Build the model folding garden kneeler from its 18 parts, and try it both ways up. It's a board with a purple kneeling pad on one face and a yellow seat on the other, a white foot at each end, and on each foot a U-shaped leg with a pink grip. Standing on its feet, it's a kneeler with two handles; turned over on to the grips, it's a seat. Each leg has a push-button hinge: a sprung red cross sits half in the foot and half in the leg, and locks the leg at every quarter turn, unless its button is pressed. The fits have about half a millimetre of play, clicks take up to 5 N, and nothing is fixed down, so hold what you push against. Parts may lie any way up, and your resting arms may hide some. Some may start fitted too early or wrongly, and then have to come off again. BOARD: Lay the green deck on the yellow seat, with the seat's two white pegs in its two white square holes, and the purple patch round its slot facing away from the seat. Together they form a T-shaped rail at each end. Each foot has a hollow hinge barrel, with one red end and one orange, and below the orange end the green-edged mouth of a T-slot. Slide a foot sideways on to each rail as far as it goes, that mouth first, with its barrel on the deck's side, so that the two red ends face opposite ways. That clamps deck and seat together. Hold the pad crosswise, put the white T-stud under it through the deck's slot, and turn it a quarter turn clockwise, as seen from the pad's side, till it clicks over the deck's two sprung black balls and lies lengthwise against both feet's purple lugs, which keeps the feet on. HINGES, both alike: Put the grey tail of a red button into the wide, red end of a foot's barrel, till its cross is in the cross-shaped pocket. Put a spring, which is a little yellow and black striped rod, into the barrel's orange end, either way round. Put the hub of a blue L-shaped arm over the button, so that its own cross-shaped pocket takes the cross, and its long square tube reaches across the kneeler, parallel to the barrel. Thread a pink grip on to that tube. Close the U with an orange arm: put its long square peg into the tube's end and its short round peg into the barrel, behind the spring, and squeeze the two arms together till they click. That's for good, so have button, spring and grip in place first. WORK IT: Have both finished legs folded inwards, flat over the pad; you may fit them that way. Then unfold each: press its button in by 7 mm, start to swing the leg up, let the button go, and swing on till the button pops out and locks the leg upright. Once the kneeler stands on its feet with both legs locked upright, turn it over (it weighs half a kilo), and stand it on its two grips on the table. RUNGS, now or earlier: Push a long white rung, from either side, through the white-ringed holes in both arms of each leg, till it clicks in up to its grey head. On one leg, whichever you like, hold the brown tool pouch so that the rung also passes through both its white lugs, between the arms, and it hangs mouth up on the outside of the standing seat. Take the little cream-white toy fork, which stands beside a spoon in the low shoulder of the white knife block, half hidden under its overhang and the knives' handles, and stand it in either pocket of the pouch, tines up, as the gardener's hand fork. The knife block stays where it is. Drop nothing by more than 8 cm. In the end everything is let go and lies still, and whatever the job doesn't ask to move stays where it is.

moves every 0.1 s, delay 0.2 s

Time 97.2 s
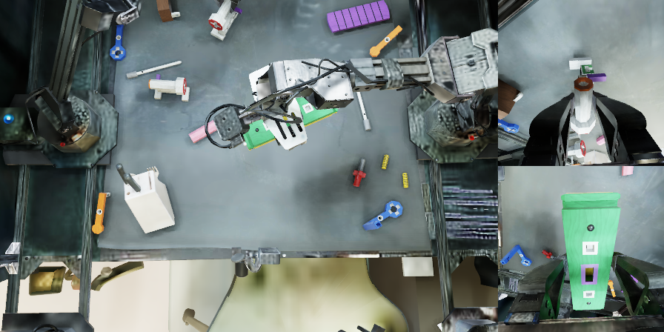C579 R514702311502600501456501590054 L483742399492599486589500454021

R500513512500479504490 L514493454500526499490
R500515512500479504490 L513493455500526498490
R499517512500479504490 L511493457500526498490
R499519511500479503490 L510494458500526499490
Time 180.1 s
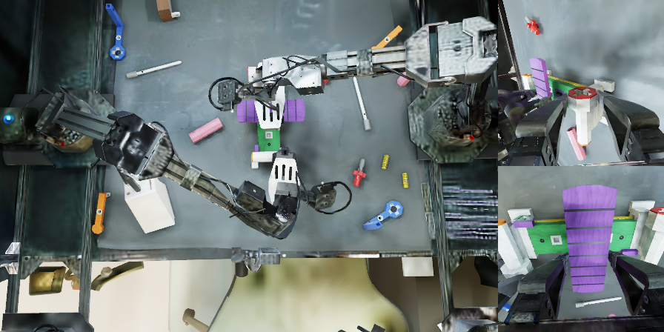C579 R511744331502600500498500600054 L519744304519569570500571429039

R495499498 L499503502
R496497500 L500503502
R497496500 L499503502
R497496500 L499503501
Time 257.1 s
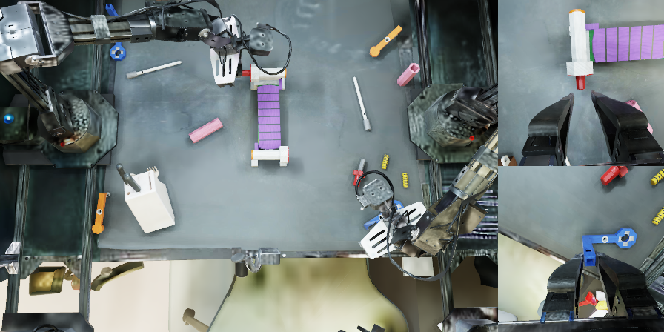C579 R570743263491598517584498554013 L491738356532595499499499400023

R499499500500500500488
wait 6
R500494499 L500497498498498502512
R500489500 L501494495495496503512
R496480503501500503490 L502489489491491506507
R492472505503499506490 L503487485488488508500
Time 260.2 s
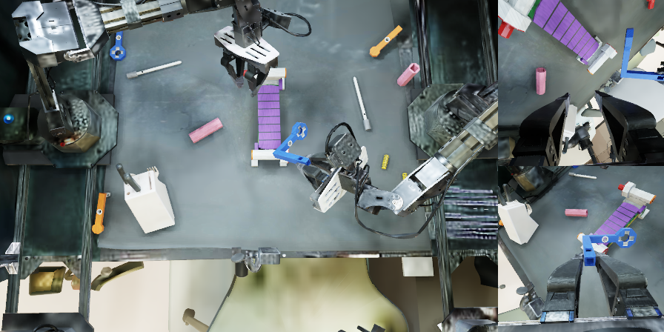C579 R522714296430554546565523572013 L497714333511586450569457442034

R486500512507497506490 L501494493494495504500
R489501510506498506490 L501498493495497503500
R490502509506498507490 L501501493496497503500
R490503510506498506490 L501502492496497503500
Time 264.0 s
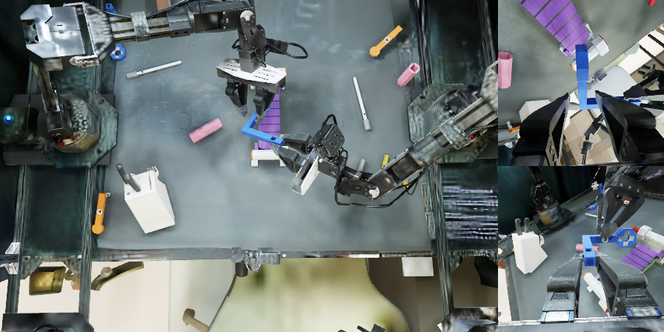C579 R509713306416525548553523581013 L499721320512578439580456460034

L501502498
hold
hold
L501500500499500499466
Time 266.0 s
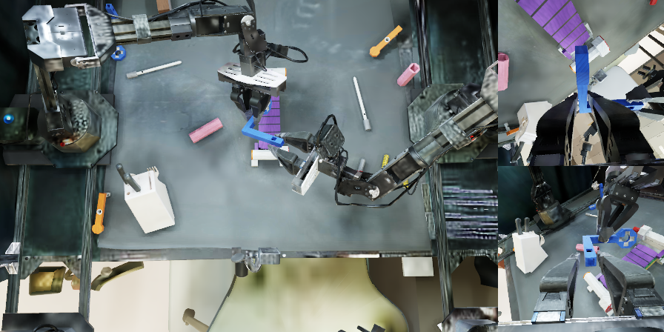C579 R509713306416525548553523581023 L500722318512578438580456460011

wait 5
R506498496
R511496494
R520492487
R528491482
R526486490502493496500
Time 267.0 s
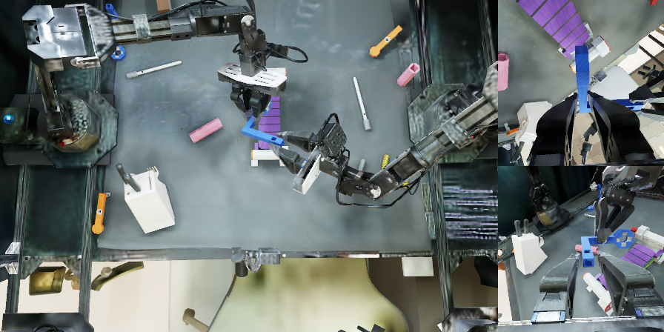C579 R510712306416525549554524580023 L500722318512578438580456460011

R520481501503488492500
R513484517504484490477
R510489528504483489477
R509499536505482488489 L499493503501498501490
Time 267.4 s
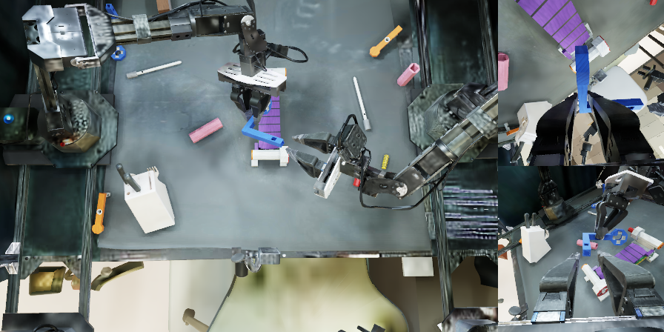C579 R518706303413529541547519586017 L500722318512578438580456460011

R509505537505481487500 L497485506503496502490
R509513537504482487500 L493479513506493505490
R509518536503483488500 L490472519509490506490
R506517525501488491500 L491476518508491504490
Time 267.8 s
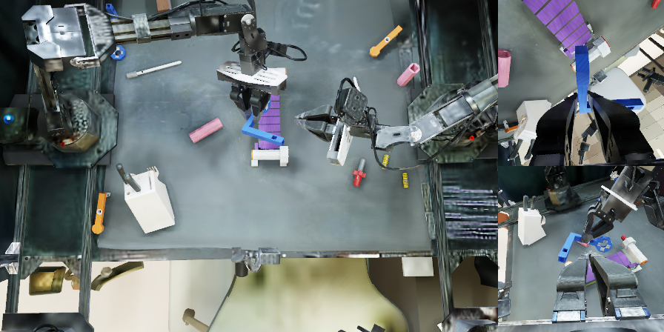C579 R521704316411540524528506596000 L499721319511579440583460462011

R506519524501489492500 L490485521508491504490
R506523517500490491500 L488494524508490505490
R503518519498493494500 L491496518506493504490
R502516514497496496500 L491497516505493503490
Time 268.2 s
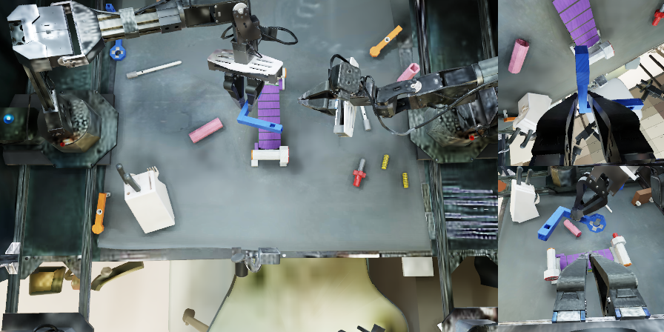C579 R523709327414549512511496599000 L496715325511585448590469468011

R501512510495497497500 L493498509503496502490
R502515509495499496500 L490505514505494504490
R502516508494499495500 L491506513504495504490
R500516509494498496500 L493504509502496502490
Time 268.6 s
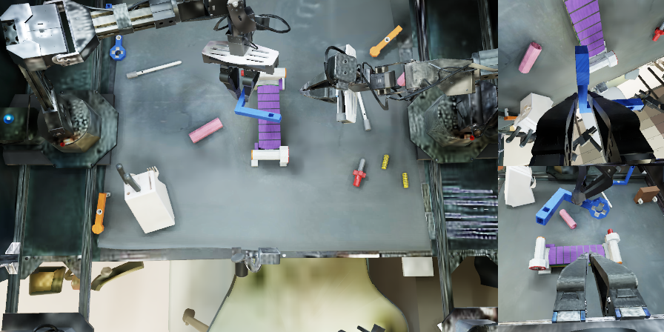C579 R525713332416554507503492600000 L494715329511588454593474473012

R502520513494497495500 L491507513504494503490
R501519514494497496500 L491507511503495503490
R502524520495495494500 L489511516505493504490
R503530524495494492500 L487519519506492505490
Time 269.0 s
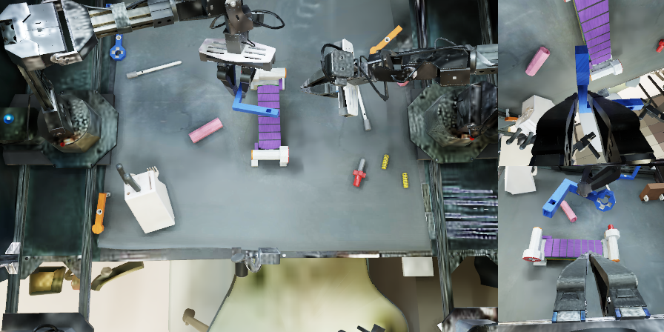C579 R526716335418558501494490599000 L493718332509590457595479477012

R503534526497492491500 L486528523507490507490
R502533526498491491500 L486531524508489507490
R501533525499491491500 L486536521508490507490
R501534523500490491500 L487538518507491507490
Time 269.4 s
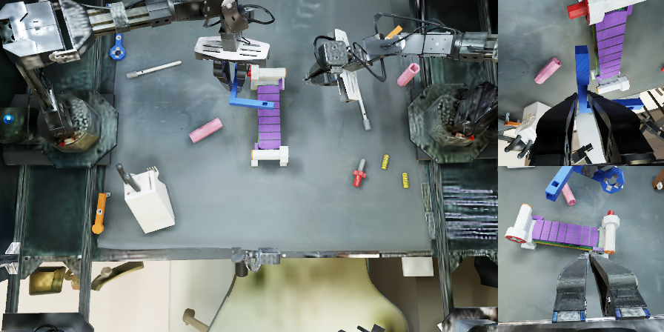C579 R528726343424565492482491598000 L489724338508593464598486484012

R500532520500491492500 L489538515506492507490
R500524514500494494500 L491530511504494506490
R497520510500495496500 L494525506503495505490
R495519508500495496500 L496521503502496504490
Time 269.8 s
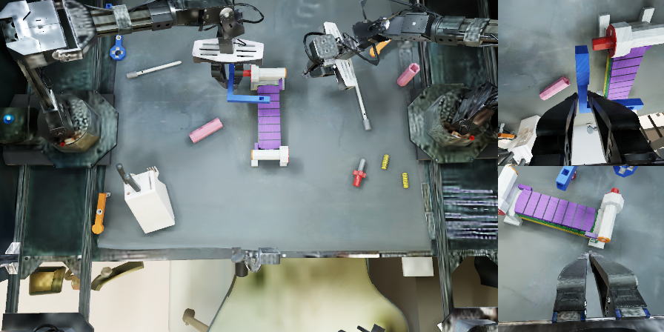C579 R530737351433573484469491595000 L487735343505596472600492494012

R495518508500496497500 L497519502502497504490
R495515507499497497500 L496517500501498504490
R495513505499498498500 L496514500501498504490
R495510505499499498500 L496513499501499503490
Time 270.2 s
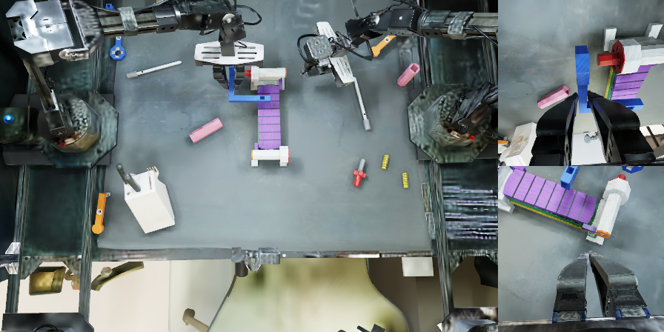C579 R529743353437576481462491592000 L487740345504597474600495498012

R497509504499499498500 L497511498501499503490
R494506504 L498509497
R493505502 L499508495
R492503502 L501506496
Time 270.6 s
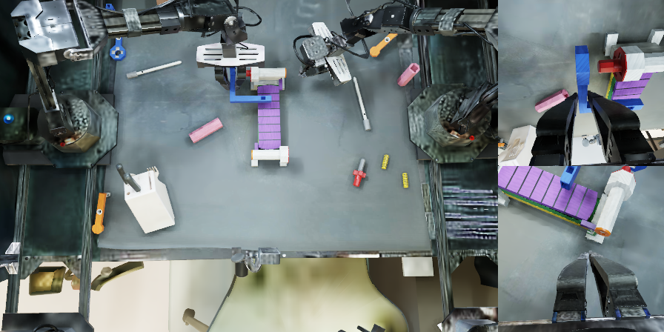C579 R529746355440577480459492591000 L488742345504597475600496500012

R492503501 L502505496
R493503500 L501504497
R495503499 L500503499
R496502499 L500502499
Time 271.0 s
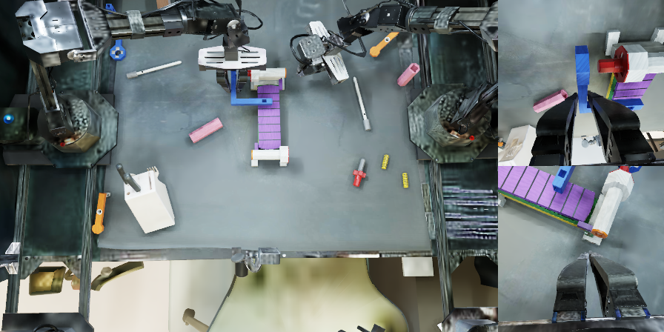C579 R527747356440577480459492591000 L488743344502597475600498500012

R496502498 L499503500
R496502498 L499503500
R496502498 L499503500
R497501498 L499502499
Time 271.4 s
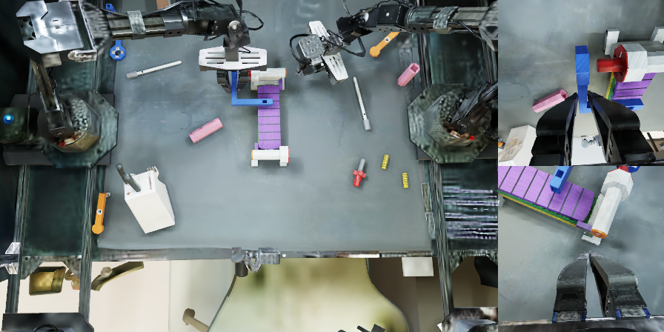C579 R527747356440578480459492591000 L489743344502597475600498500012

R498500498
R498500499
hold
hold
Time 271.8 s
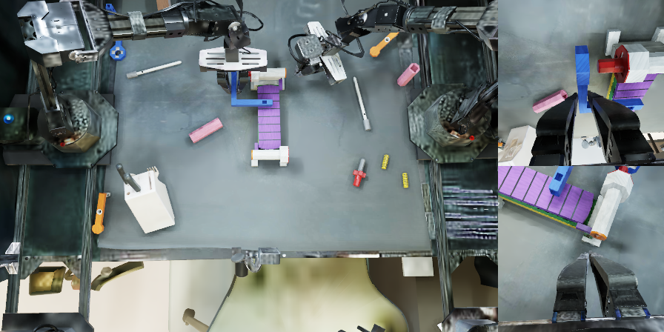C579 R526747355440577479459493591000 L489744344502597475600498500012

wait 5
R498499500501499500500
R497499500
R495500501 L501500499
R494501501 L502500499
R494500500 L502500499
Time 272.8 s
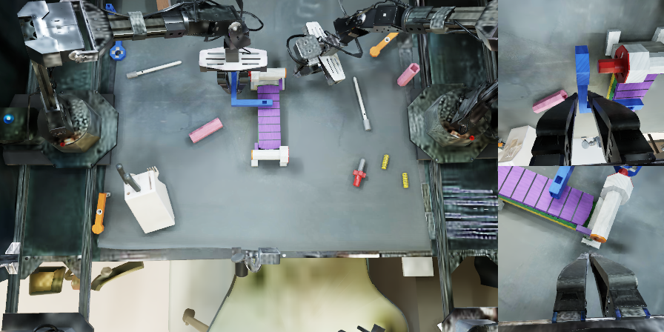C579 R525747355440577479459493591000 L489744344502597475600498500012

R495500500 L504500499
R496501500501500499500 L505498500
R498501500 L505499500
R499501500 L505498500
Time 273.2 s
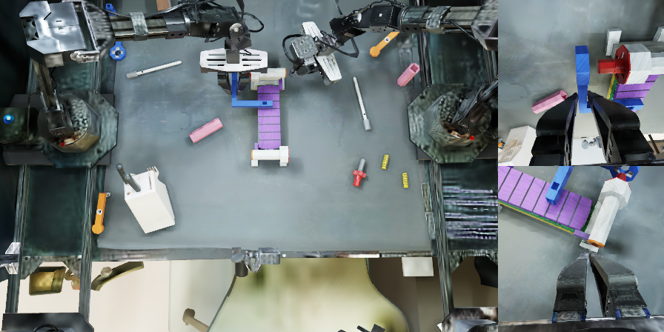C579 R523747355440577479459493591000 L489745343501597475600499500012

R500500501 L505499500
L504498500
L503498500
L502498500
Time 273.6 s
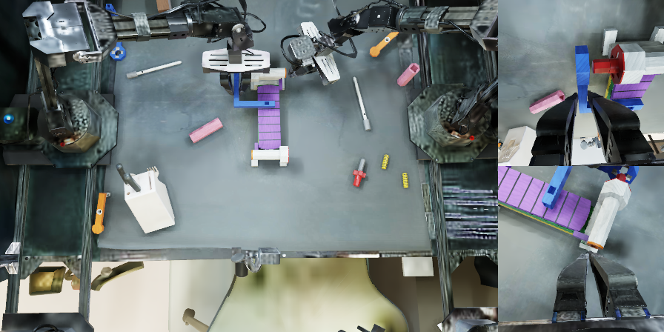C579 R523747355441578480459492591000 L490745343501597475600499500012

L502499501
hold
hold
hold
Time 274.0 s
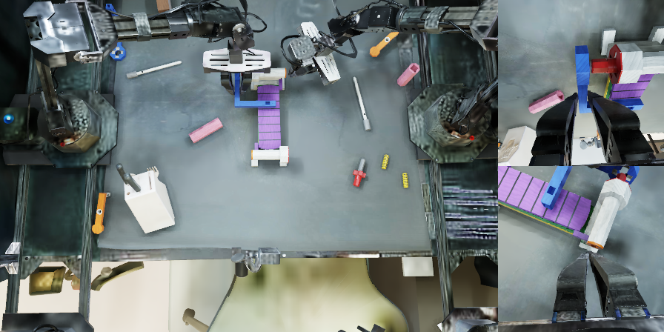C579 R523747355441578480459492591000 L491744343501597475600498500012

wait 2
L501500500
L502500500
L503499500500501501490
L504500500
L505500499501502500490
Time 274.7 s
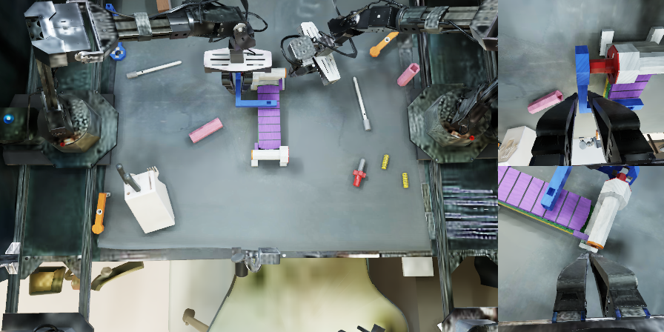C579 R523747355441578480459492591000 L491744344501597475600499500012

L506499499
L507500499
L508499500
L508499499
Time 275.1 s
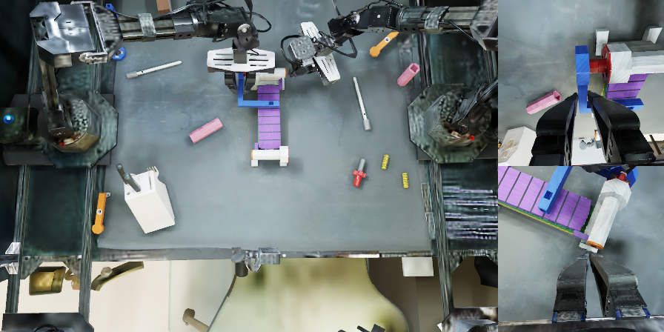C579 R523747355441578480459492591000 L493744343501597476600499499012

L507500499
L507500499
L508499500
L506499500
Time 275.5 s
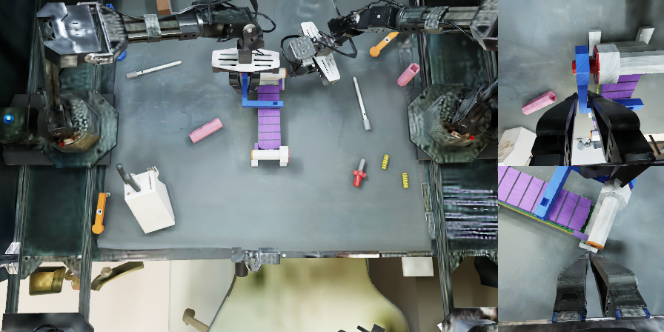C579 R523747355441578480459492591000 L495744343501597476600499498012

L505499500
L504499500
L503499500
hold
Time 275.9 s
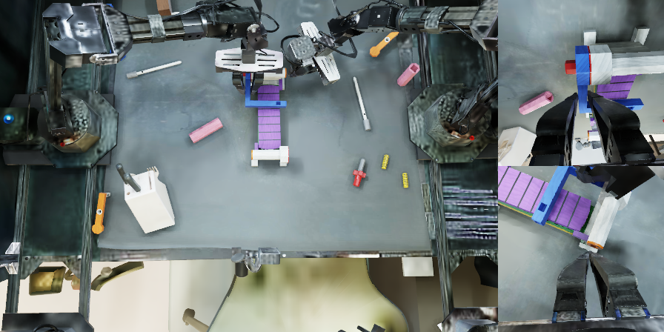C579 R523747355441578480459492591000 L497744344500597476600499499012

L501499499
hold
L501499499
hold
R505499500
R510500500
R522494501499498501540
R532487502498496502540
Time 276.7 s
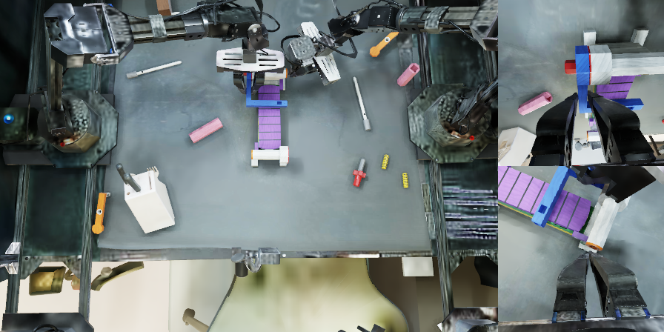C579 R523747355441578480459492591000 L498744344500597476600499499012

R539482506496496503537
R541480506496495503517
R540482505496494503506
R541485504496493503500
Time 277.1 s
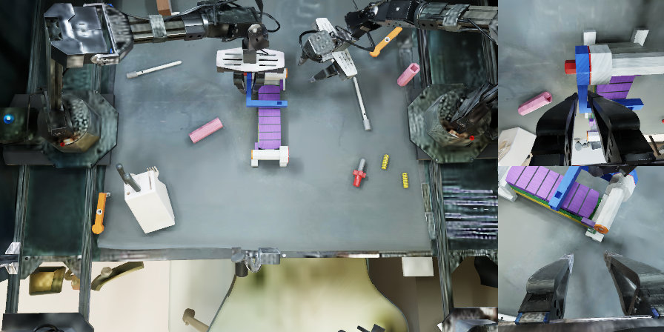C579 R533743356440576474454493588044 L498744344500597476600499498012

R543488504495493503500
R543489504495494503500
R544491503495495503500
R544493503496495502500
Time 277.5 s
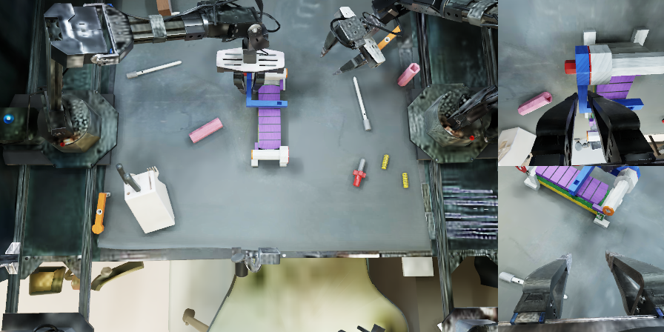C579 R546736358439572466446495584047 L498744344500597476600499498012

R544493503495495502500
R545495503495494502500
R545497502495494503500
R545498501495495503500
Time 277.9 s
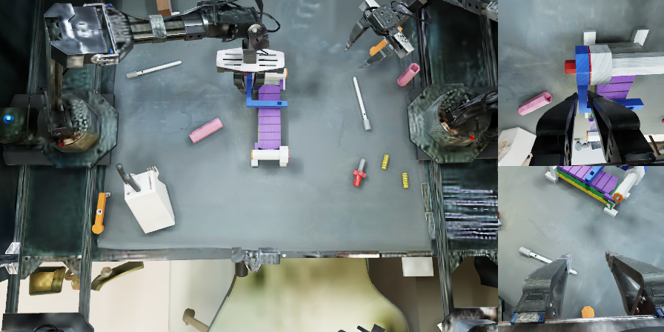C579 R561733360439568459441496580047 L498744344500597476600499498012

R545500501494495502500
R545502501493495502500
R544502501493494502500
R543503504494494503500
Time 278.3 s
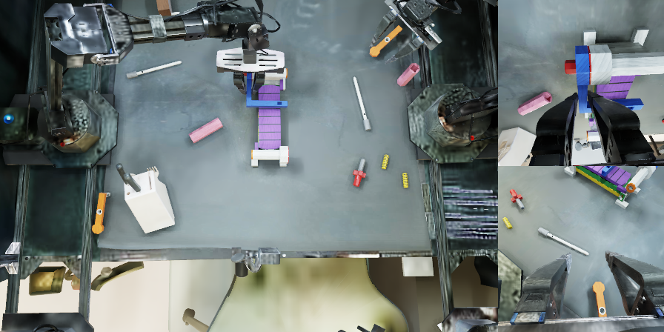C579 R576731361440564452435496576047 L498744344500597476600499498012

R543505504494493504500
R540505504494494503500
R529504502495496502500
R523506501496496502500
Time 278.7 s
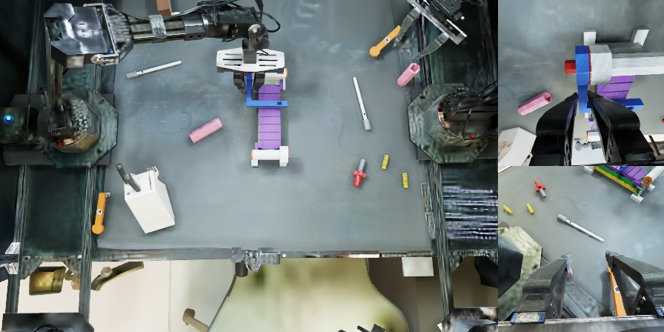C579 R590732363442559443429498571047 L498744344500597476600499498012

R520508500496496503500
R519508500496497503500
R517507500496497502500
R514506500497497501500
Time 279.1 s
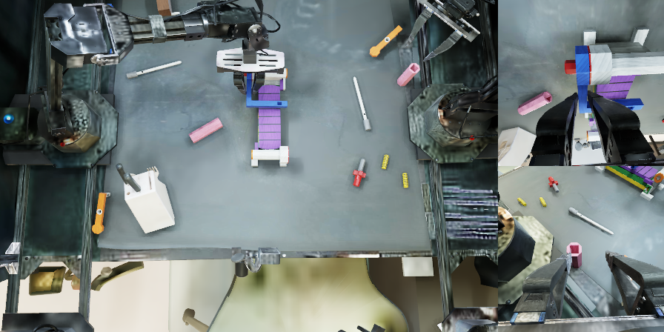C579 R598734364444555439426498567047 L498744343500597476600499498012

R511504500497498501500
R510503499497499502500
R507502499
R506504498498499501500
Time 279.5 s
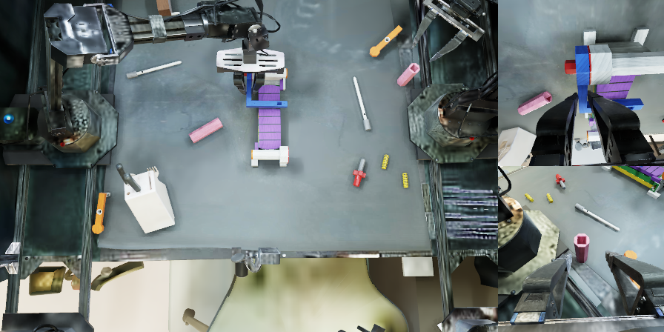C579 R602736364445553436423499564047 L498744343500597476600499498012

R504505497
R504506496498499501500
R503505496
R503503496
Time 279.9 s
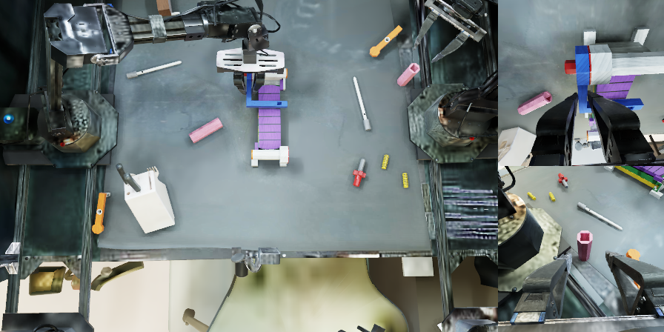C579 R603738364445553435423498563047 L498744343500597476600499498012

R502501496
R502501496
R502501496
R502501496
R502500496
R501500497
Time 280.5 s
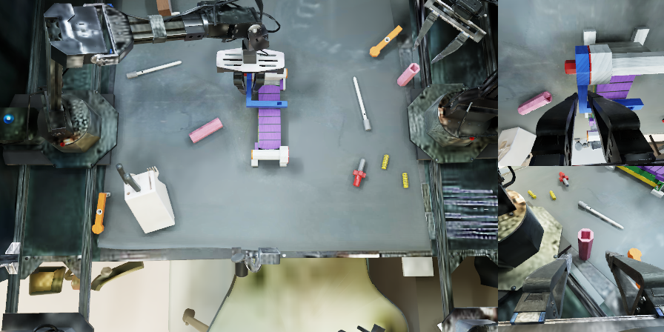C579 R603738364446552434422498563047 L498744343500597476600499498012

hold
hold
hold
hold
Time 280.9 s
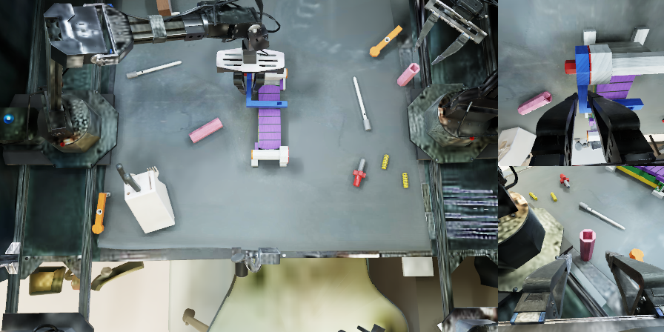C579 R604738363445551434422499563047 L498744343500597476600499498012

hold
R497502497500501501500
R494504495500503501500
R491508491500505500500
R489509490500506500500
R490507492501506500500
R491506493501504500500
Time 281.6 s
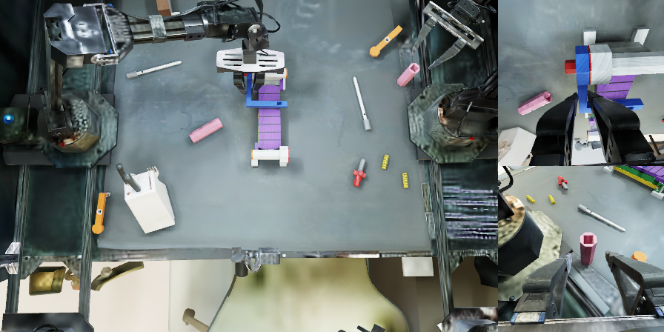C579 R602740360443549435425499566047 L498744343500597476600499498012

R492505494
R493504495
R494503496
R494503496
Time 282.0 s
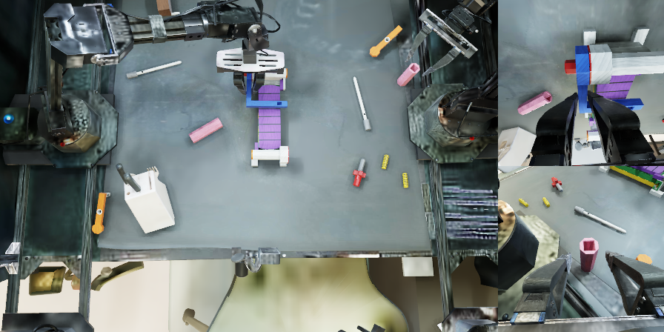C579 R599743358439549438428499569047 L498744343500597476600499498012

R494503496
R494503496
R494502497
R495502497
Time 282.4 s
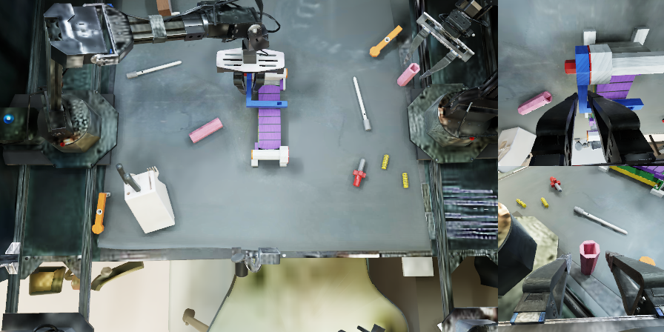C579 R598744356439549438428499570047 L498744343500597476600499498012

R496501498
R497500499
R498500499
R498500499501499500460
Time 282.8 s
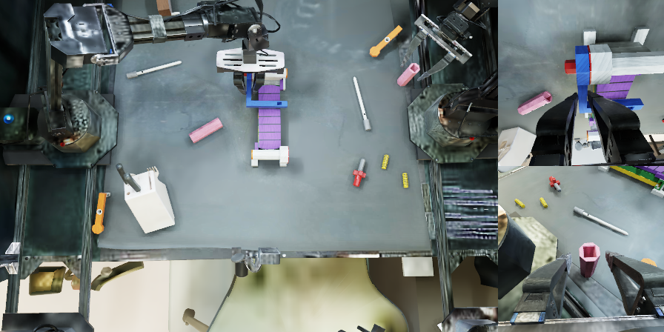C579 R597744356439549438428499570047 L498744343500597476600499498012

R499500499501500500460
R499500500501500500467
R499500500501500500477
R500500500500500500477
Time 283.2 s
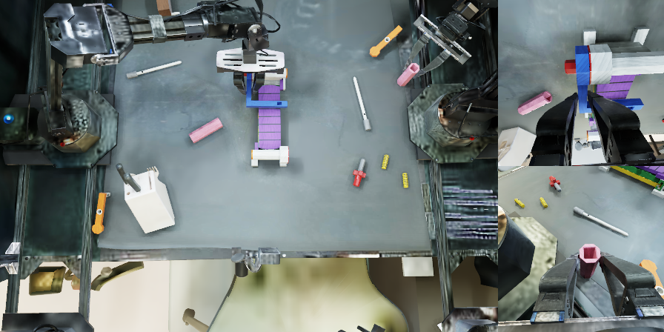C579 R597744355439550438428499569024 L498744343500597476600499498012

R500500501500500500477
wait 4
R500493499
R500487500
R500470500
R501457500
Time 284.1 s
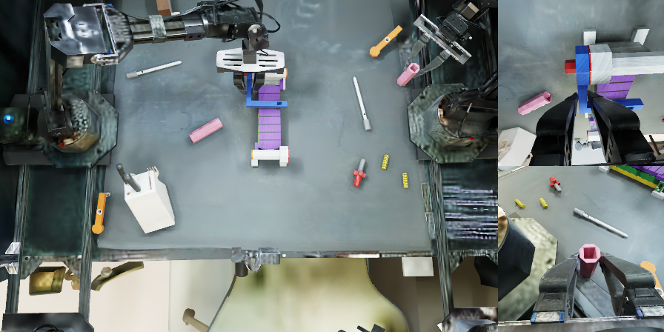C579 R596743355439550438428498569024 L498744343500597476600499498012

R500451501499501496490
R499453502498503493490
R497465502496505488490
R496475502494507484490
